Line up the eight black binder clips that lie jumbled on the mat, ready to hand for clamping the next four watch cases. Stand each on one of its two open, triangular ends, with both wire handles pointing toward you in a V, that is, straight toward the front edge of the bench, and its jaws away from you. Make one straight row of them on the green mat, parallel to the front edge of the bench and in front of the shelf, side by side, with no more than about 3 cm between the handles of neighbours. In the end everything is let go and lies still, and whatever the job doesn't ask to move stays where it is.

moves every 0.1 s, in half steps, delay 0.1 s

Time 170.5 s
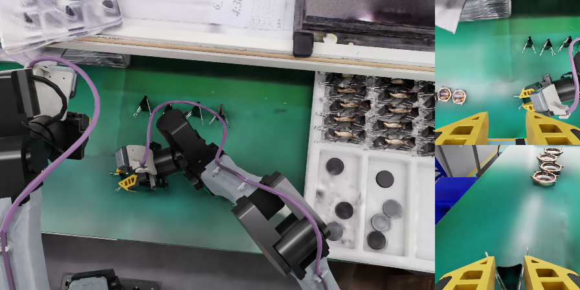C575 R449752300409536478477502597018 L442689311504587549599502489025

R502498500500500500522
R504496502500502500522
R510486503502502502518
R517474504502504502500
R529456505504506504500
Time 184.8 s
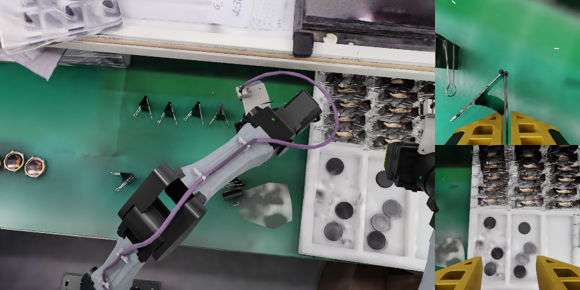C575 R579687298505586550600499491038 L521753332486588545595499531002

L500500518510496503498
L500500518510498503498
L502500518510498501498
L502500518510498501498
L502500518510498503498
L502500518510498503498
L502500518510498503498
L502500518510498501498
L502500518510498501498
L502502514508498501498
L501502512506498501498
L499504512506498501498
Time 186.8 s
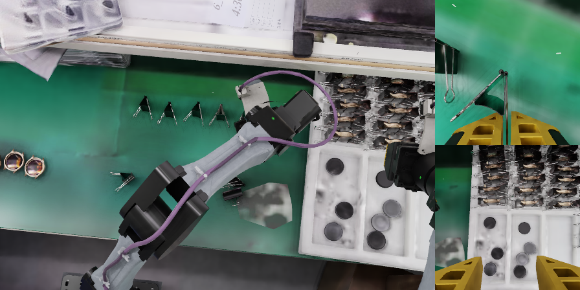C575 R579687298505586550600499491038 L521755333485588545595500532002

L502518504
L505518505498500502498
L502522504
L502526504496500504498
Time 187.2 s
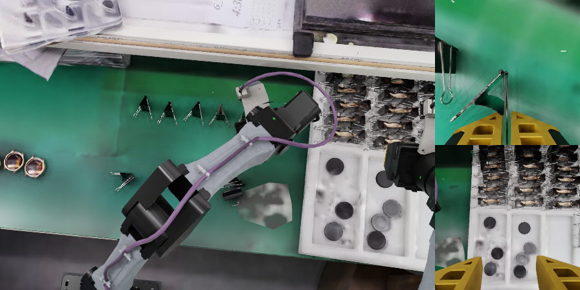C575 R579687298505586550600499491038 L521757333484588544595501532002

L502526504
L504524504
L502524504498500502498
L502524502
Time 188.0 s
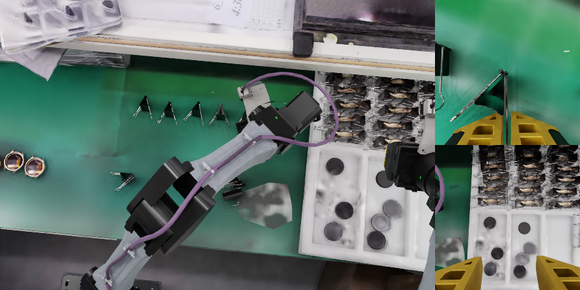C575 R579687298505586550600499491038 L521759333483588544595503532002

L500522498
L500522498
L500522498
L500522498
L500500500500500500498
L500500500
L500498498
hold
L502496498500500498528
L504492496500500498528
L505482489502502498518
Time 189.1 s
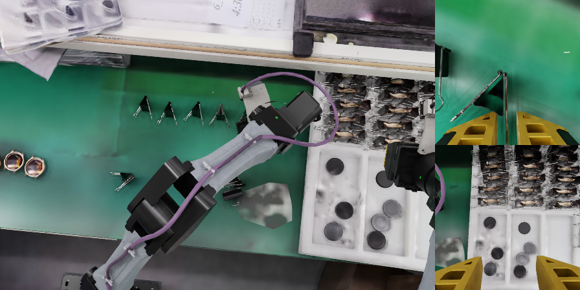C575 R579687298505586550600499491038 L521759333482588544595503532028

L508468485504504496500
L513450472505506493500
L514432464509508491500
L536418480518528482500
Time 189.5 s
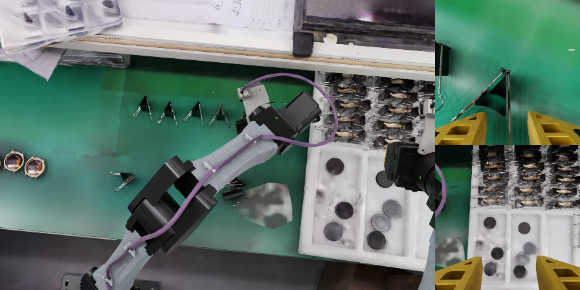C575 R579687298505586550600499491038 L520760332481588543595505532028

L560402499531548470500
L557402505537564470500
L549408502539576471500
L534412496540584477500
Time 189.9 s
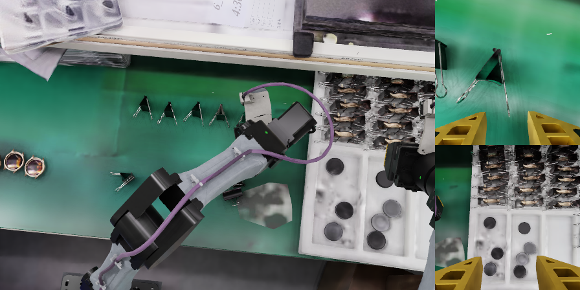C575 R579687298505586550600499491038 L522756329498586552599496510028

L527410493542588477500
L519408494544590477500
L512408497546590477500
L511410493548592478500
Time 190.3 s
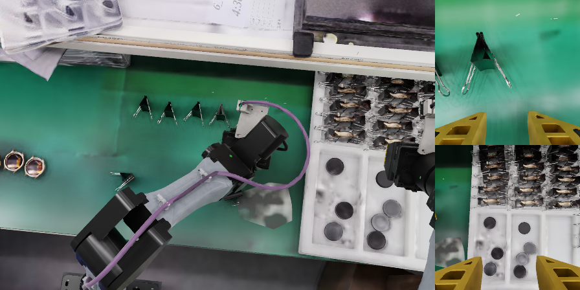C575 R579687298505586550600499491038 L519753324523581555595492471028

L511412487548594478500
L510420479546596479500
L507424473546596479500
L500438462540598481500
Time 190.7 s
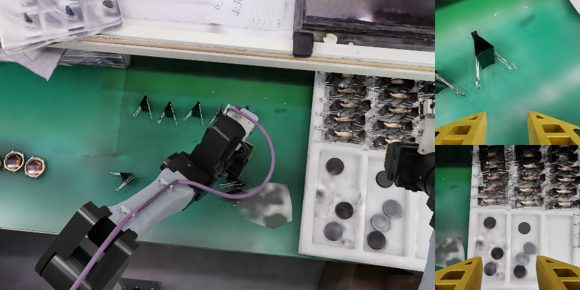C575 R579687298505586550600499491038 L513752322547574548577493437028

L494450448534598482500
L494452444532598480500
L493452440532598478500
L495450438531598474500
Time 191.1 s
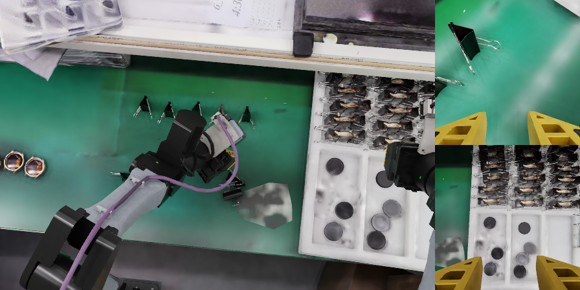C575 R579687298505586550600499491038 L507752318566569531547495412028

L492452434531598474500
L495452436533598472500
L496452444533596470500
L496456448531594470500
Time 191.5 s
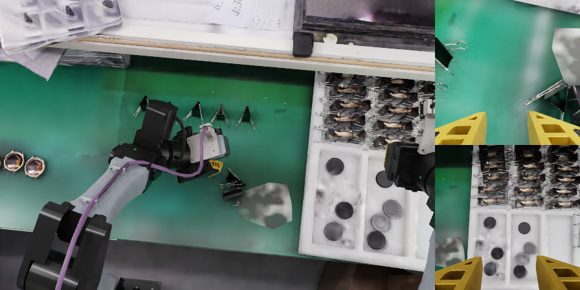C575 R579687298505586550600499491038 L503750313578562508508502400028

L494460446529592470500
L496464452527584475500
L499468456523578475500
L516486464512558481500
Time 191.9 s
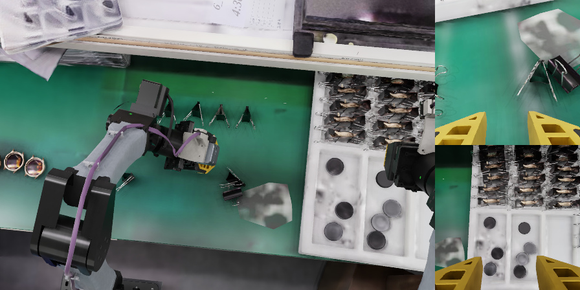C575 R579687298505586550600499491038 L502750312580558484470516406028

L531502472502540484500
L529496470496524486500
L525482475496514486500
L522466477498510486500
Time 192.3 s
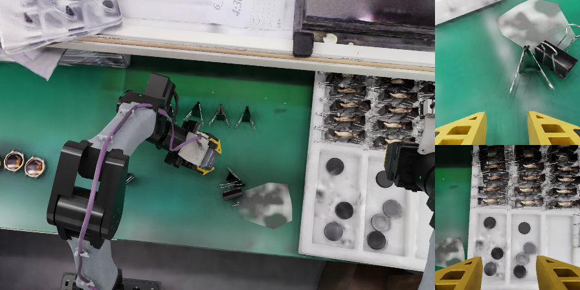C575 R579687298505586550600499491038 L503754311578557473457517411028

L518464482498506486500
L518464484498506486500
L518464484496506486500
L518464482496506486500
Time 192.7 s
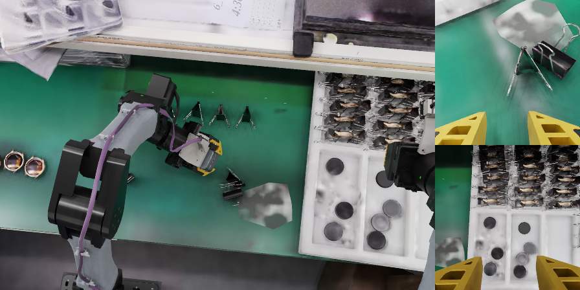C575 R579687298505586550600499491038 L503754311578557473456518412028

L518464482496504486500
L518466482497504488500
L518466482495504489500
L518466482495504489500
L518466482494504487500
L518466482494504487500
L518466482495504489500
L518466482495504489500
L518466482497504488500
L518466482495504489500
L518466482495504489500
L518466482495504489500
L518466482495504489500
L518466482497504488500
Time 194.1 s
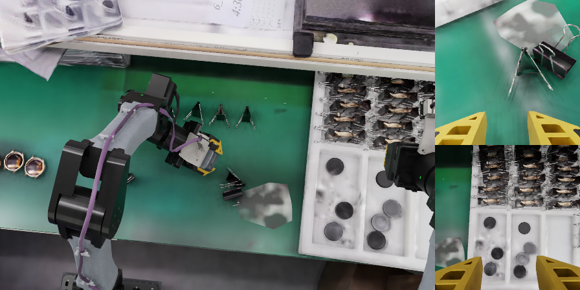C575 R579687298505586550600499491038 L503754310578556472456518412028

L514468484497504488500
L509474491499502490500
L507476495501502492500
L506478497503502494500
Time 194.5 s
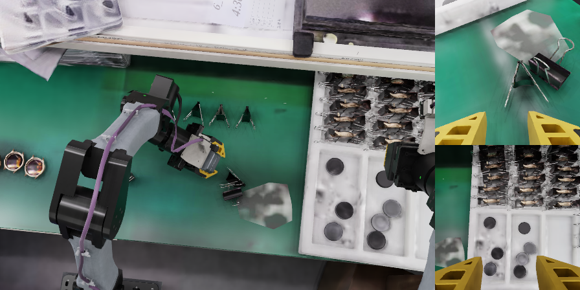C575 R579687298505586550600499491038 L504753309579554470455516412028

L506478497503502494500
L506480497503502494500
L519496492500506496500
L542528479490516499500
L551546474486520502500
L537542476486514502500
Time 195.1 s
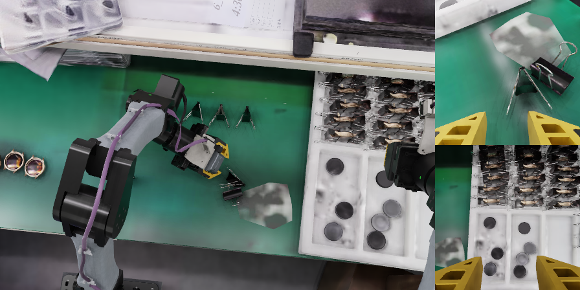C575 R579687298505586550600499491038 L509756307576554464450514415028

L516518482492506501500
L504494498
L502490500
L498490502
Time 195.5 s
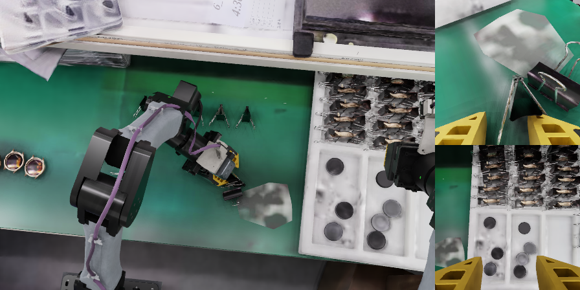C575 R579687298505586550600499491038 L511759305574553459447510416028

L498490502
L500490502
L500490500
L500490502
L498490502
L498490502
L500490502
L500490500
L500490500
L498490502
L498490502
L498490502
L500490500
L500490500
L500490500
L500490500
L500490500
L500490500
L500490500
L500490500
L500490500
L500492500502500496471
L500492500502500498471
L502492500502500498490
L500492500
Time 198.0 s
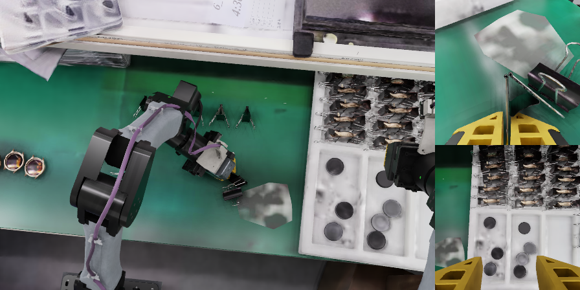C575 R579687298505586550600499491038 L511759305575553459447510416002

L500492500
L500492500
L500492500
L500492500
L500470498502498498499
L498450496504494500499
L493408505504482502499
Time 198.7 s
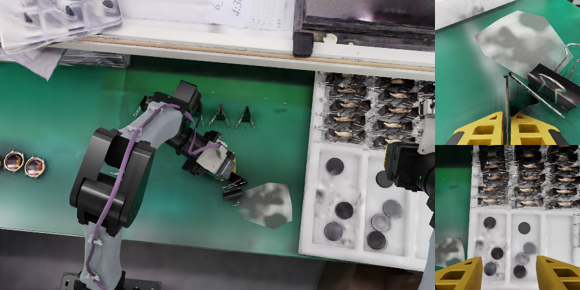C575 R579687298505586550600499491038 L512757305575553460447512416002

L485380510503470506498
L456392519501450510498
L427420529498434514499
L395470530490424521499
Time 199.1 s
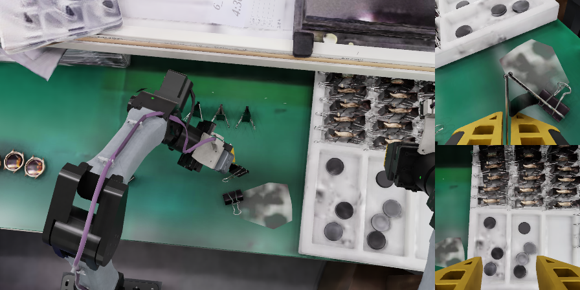C575 R579687298505586550600499491038 L507737306581554478463517409002

L384502538489420523498
L376524539485420524498
L372532539485420524498
L371530547489420523499
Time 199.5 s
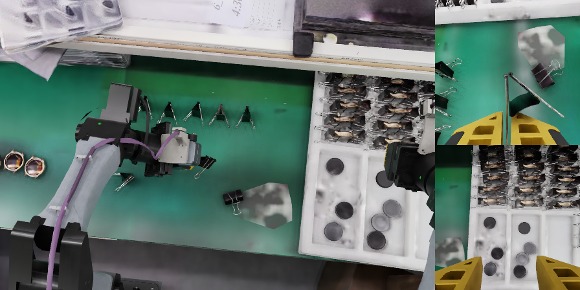C575 R579687298505586550600499491038 L488736309579561504501506400002

L367528554491420525499
L367524566495420525498
L364524576497418525498
L363528588499416524498
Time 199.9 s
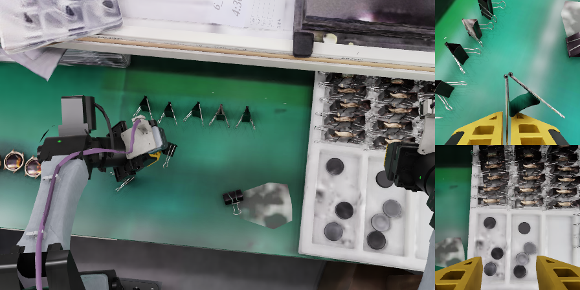C575 R579687298505586550600499491038 L468739315566570528539501408002

L362532597499414524498
L366538610499414524498
L369548618499414522498
L393556619496422519498
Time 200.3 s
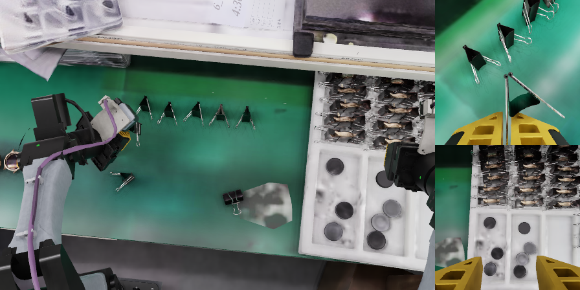C575 R579687298505586550600499491038 L451745326545577545570500429002

L411546619500428518499
L445534601500454516498
L471532580497474512498
L487520558501488510499
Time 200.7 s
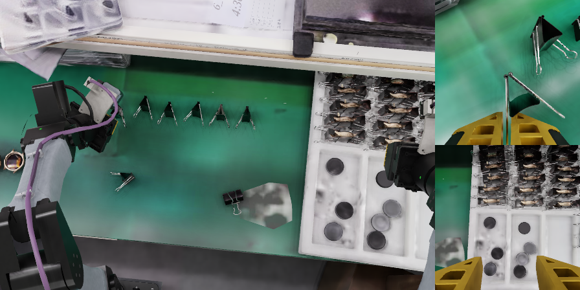C575 R579687298505586550600499491038 L443753336531583546585498447002

L489512542505492509498
L484504532507492509498
L484502532507492509498
L484502532509492509498
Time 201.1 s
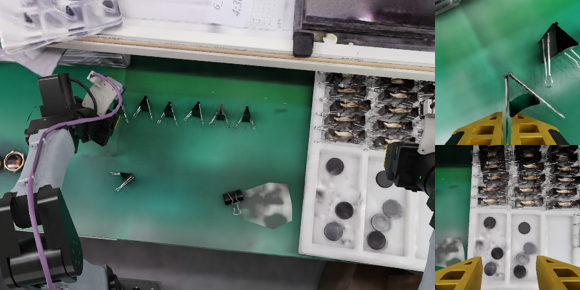C575 R579687298505586550600499491038 L444754338530584545585497448002

L484502532509492509498
L484502532509494509498
L484502532509494509498
L484502532509494509498
L484502532509494509498
L484502532509494509498
L484502532509494509498
L485500530509494509498
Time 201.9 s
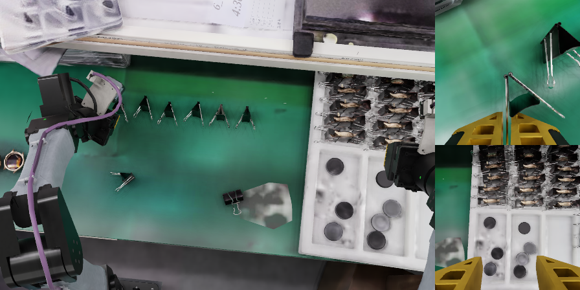C575 R579687298505586550600499491038 L443755338529584546586498449002

L489496525509496507498
L494494519507498505498
L498496514504498504498
L499496512
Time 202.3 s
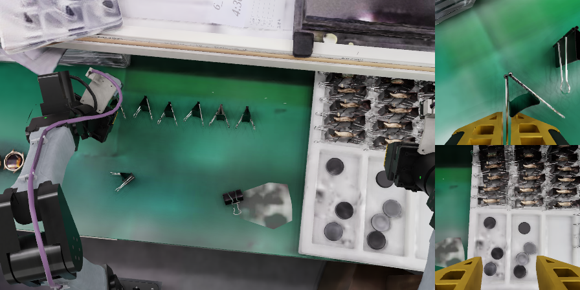C575 R579687298505586550600499491038 L442755340526584548586501450002

L499498510
L499498510
L499498508
L499498508
L499498508
L499498508
L499498508
L499498506
L502502502502500500498
L504506498498500500498
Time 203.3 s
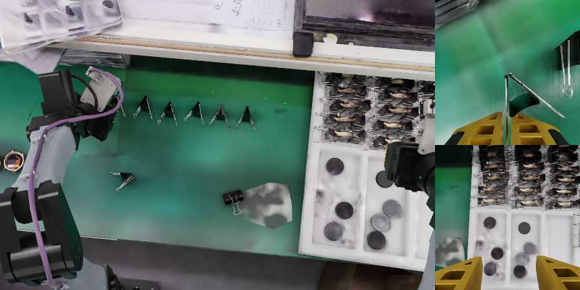C575 R579687298505586550600499491038 L442754341525584548587502450002

L505506493
L505512493496502498498
L503516494494500499498
L501522494494500499498
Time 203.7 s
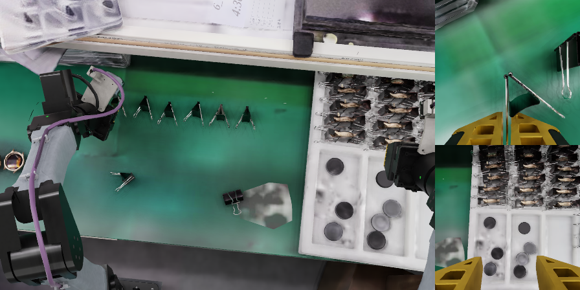C575 R579687298505586550600499491038 L442755341526584547587502450002

L501520494494500499498
L502518496494500499498
L502518498
L502518498494500499498
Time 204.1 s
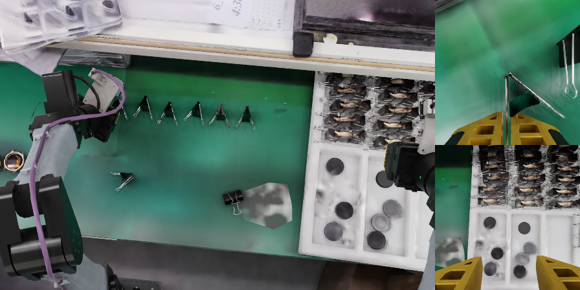C575 R579687298505586550600499491038 L442758340526586545587500450002

L500518498
L500500500500500500498
hold
hold
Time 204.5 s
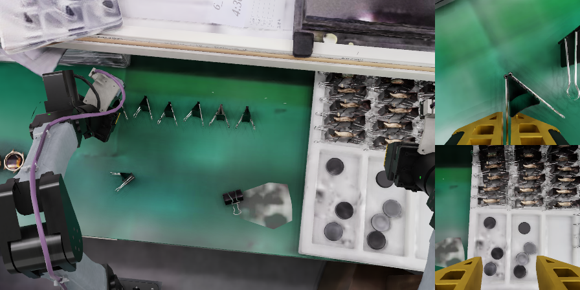C575 R579687298505586550600499491038 L442758340526586544587499450002

hold
L500498498500500500539
L498496496500500500539
L495484491504498502524
L490474485506496501500
L485456476512494503500
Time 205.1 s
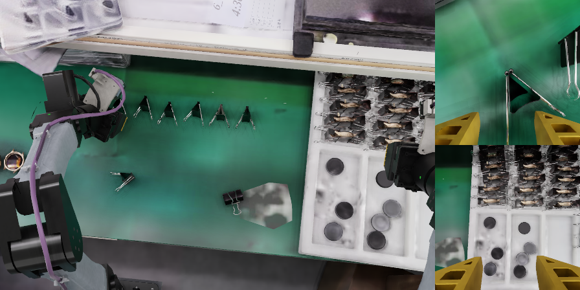C575 R579687298505586550600499491038 L442758340526586544587499450039

L480440464517492504500
L493440440516514502500
L501450421512536501500
L515456384512556501500
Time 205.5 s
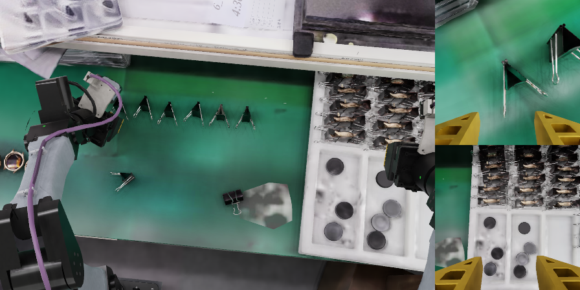C575 R579687298505586550600499491038 L441749336525582552585506448039

L531458349512570501500
L542454326516578502500
L550448321522582501500
L550468343522578501500
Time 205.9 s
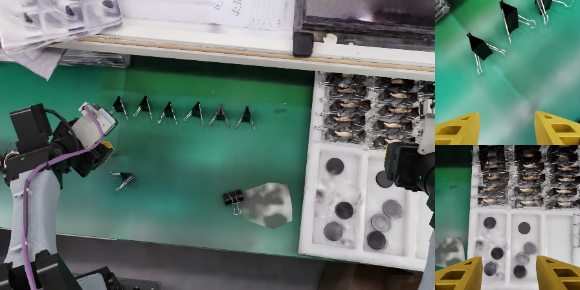C575 R579687298505586550600499491038 L441740316536578550566517427039

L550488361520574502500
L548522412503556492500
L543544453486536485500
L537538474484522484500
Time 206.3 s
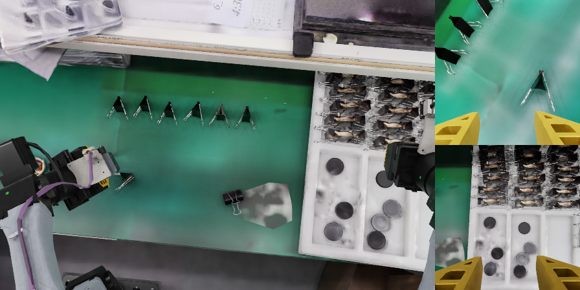C575 R579687298505586550600499491038 L444740304546577545544524414039

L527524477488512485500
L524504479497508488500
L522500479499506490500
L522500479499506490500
